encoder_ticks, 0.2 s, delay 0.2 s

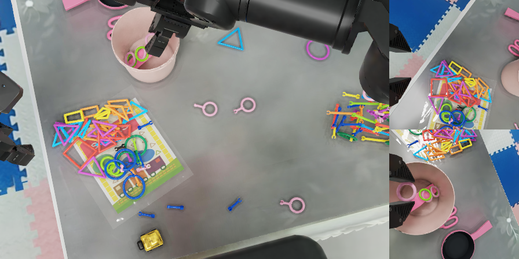R joints -88 -17 94 -70 -70 60 22, 552 8 157, 11 31 -95, 91 -42 -3, 32. L joints -102 72 -100 -122 70 77 -15, 404 304 194, 17 -5 -98, -81 -58 -11, 41. Camera 154 27 1110, 20 -5 -98, -25 -97 0
1049,1850,3120,1250,1249,2734,2300,32,883,2867,910,659,2840,2924,1875,41

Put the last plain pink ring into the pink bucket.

1043,1864,3141,1263,1283,2700,2336,0,883,2867,910,659,2840,2924,1875,42
